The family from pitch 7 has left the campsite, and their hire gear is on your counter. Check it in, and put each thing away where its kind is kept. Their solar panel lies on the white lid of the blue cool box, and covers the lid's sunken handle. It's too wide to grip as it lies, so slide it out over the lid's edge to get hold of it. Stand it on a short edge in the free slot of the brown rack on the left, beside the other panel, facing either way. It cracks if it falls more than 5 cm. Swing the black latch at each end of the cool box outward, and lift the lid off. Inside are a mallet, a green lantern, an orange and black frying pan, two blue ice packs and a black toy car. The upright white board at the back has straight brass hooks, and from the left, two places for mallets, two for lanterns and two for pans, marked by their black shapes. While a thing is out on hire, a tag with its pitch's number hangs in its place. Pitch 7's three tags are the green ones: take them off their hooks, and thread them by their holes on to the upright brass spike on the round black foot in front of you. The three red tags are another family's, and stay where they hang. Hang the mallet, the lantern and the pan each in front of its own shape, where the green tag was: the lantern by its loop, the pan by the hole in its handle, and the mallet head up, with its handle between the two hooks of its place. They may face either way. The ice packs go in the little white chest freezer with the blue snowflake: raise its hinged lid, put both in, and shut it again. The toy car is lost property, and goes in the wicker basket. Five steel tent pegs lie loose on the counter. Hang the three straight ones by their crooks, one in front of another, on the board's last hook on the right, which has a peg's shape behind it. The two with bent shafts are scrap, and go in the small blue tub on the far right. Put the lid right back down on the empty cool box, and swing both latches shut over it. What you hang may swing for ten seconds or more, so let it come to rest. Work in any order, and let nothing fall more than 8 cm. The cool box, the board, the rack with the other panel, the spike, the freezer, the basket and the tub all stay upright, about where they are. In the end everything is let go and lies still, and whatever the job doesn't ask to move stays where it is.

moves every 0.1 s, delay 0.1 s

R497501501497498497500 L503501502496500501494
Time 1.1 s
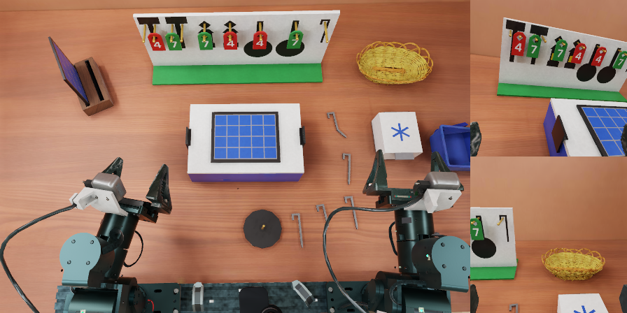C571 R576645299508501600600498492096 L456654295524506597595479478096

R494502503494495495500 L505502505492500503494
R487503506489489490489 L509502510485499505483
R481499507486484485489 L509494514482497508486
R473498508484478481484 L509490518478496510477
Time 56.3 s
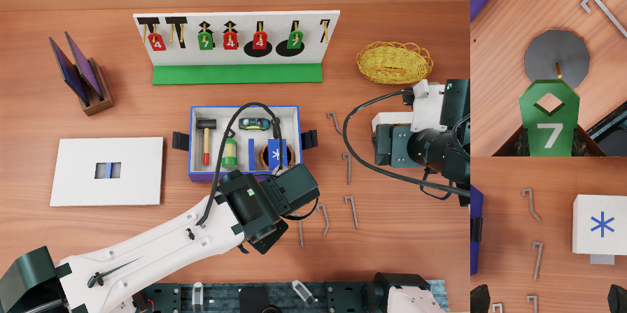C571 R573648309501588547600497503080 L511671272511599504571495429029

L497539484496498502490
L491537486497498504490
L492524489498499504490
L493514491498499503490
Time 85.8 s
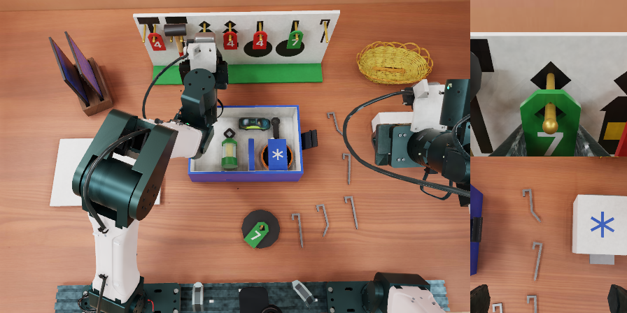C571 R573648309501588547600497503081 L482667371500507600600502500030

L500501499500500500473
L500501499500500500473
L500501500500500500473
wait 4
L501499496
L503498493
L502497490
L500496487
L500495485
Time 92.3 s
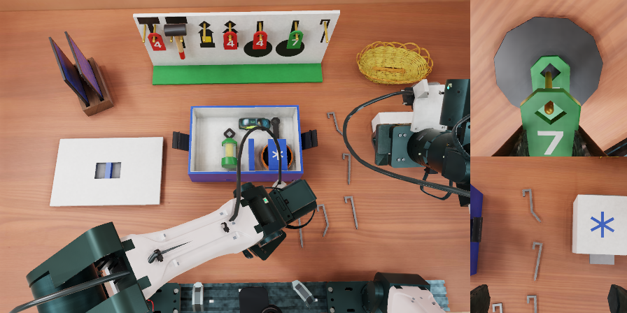C571 R573648309501588547600497503081 L509689269503600498572496430029

L500513502498500504490
L500513502498500504490
L500515502497500505490
L502513503498500504490
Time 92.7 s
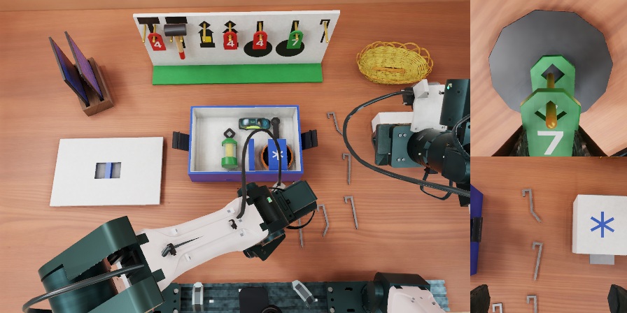C571 R573648309501588547600497503081 L509692269500600496572497430029

L503509503
L504506504
L504504505
L504504505
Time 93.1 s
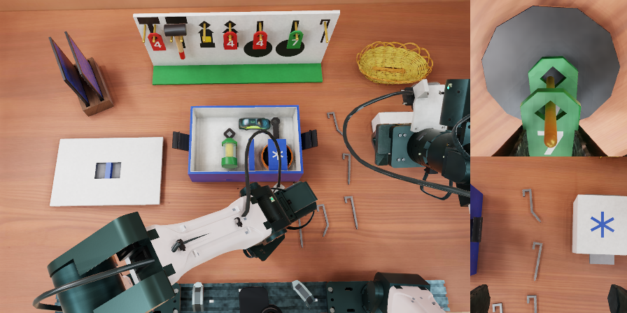C571 R573648309501588547600497503081 L508693268498600494572498430029

L504504505
L504504505
L504503504
L503501503
L502500502
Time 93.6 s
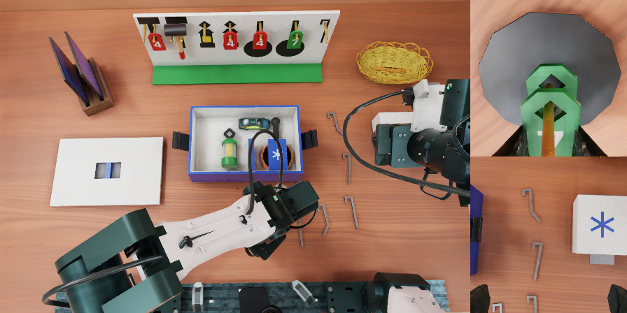C571 R573648309501588547600497503081 L509695269497600494572498430029

hold
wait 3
L500500501500500500516
L500500501500500500516
L500500500500500500514
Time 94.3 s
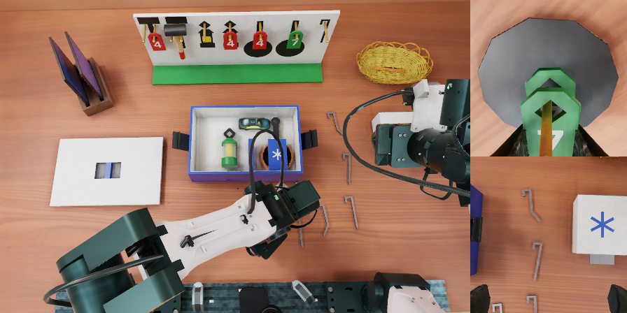C571 R573648309501588547600497503081 L509695269497600494572498430036

hold
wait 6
L499492500
L499484500
L500466501
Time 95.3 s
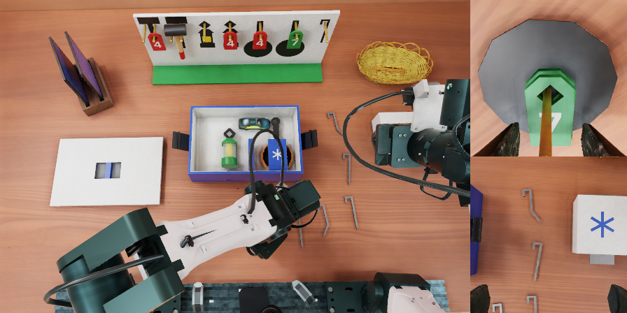C571 R573648309501588547600497503081 L509694269497600494572498430044

L501452502
L502447513503495495500
L501450522504491493500
L492465539505481492500
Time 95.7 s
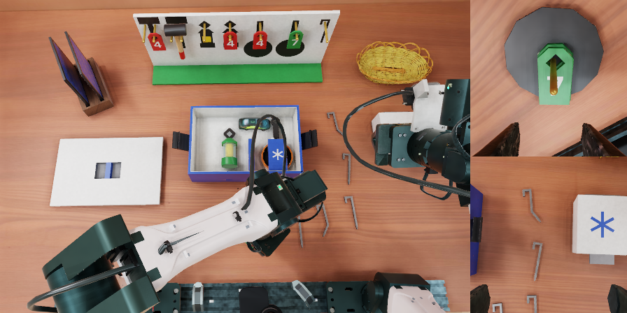C571 R573648309501588547600497503081 L509682271495600493574499432044

L486476550506474492500
L481482559506469492506
L481482562507467491506
L483483563508467491505
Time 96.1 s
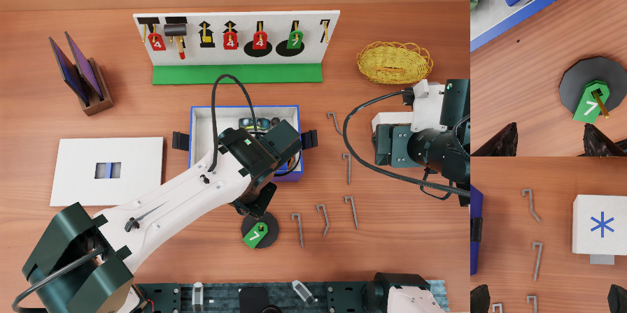C571 R573648309501588547600497503081 L503676287503600498589496455048

L482486561506467492500
L486497548502472495500
L489507537499478498500
L495516519496486501500
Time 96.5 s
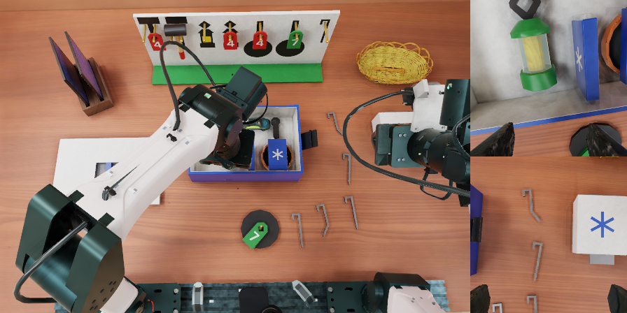C571 R573648309501588547600497503081 L496672306510599508599491487051

L500519510495492502500
L501513504496496502500
L501505502498497501500
L501499502
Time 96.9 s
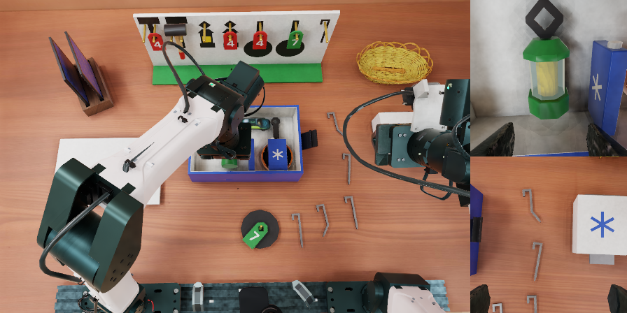C571 R573648309501588547600497503081 L495678309507600503600493495051

L501497502
hold
hold
hold
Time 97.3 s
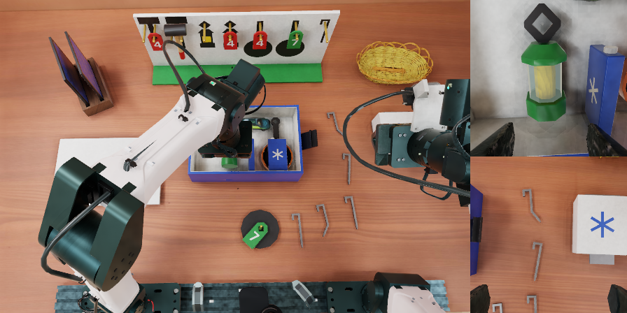C571 R573648309501588547600497503081 L495678310507600504600493496051

hold
hold
L499509504498499501500
L498517508497499502500
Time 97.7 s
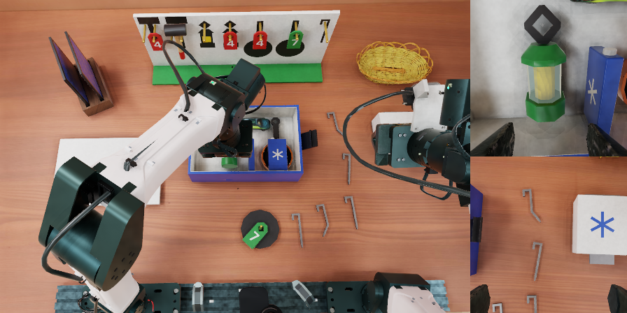C571 R573648309501588547600497503081 L496678311507600504600493497051

L498523509495499503500
L498521508495499503500
L500517507497500502500
L500513506498500501500
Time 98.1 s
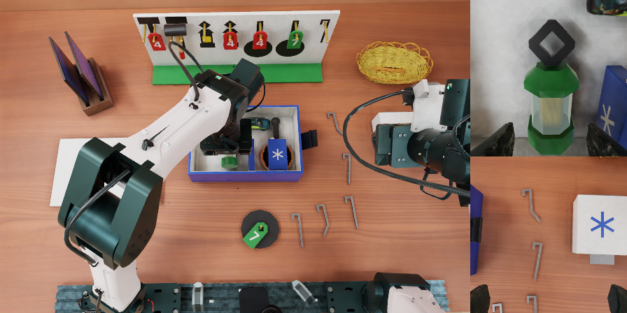C571 R573648309501588547600497503081 L495685313504600498600496500051

L500508504
L500506503499500500500
L501506502499501500500
L501508501498501501500
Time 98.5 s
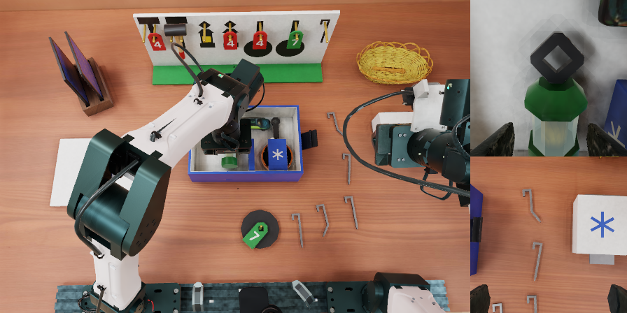C571 R573648309501588547600497503081 L494688314502600496600498501051

L501510500
L501510500498501501500
L501507499
L501505500
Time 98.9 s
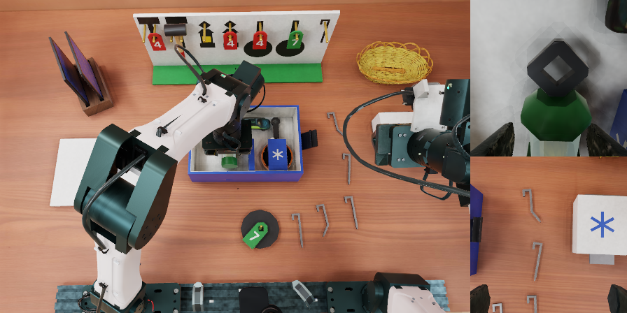C571 R573648309501588547600497503081 L494691314501600494600499501051

L501502500
hold
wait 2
L501501500500501500460
L501501500500501500460
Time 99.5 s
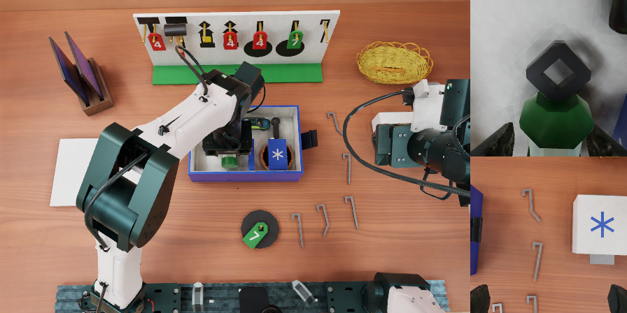C571 R573648309501588547600497503081 L494691314501600493600499501040

L501501500500501500471
L501501500500501500473
L501501500500501500473
L501501500500501500473
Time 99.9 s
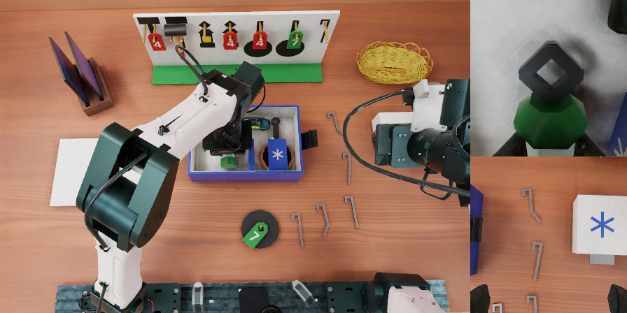C571 R573648309501588547600497503081 L495691314501600493600499501029

hold
hold
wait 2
L501493500502500499490
L501484499504500497490
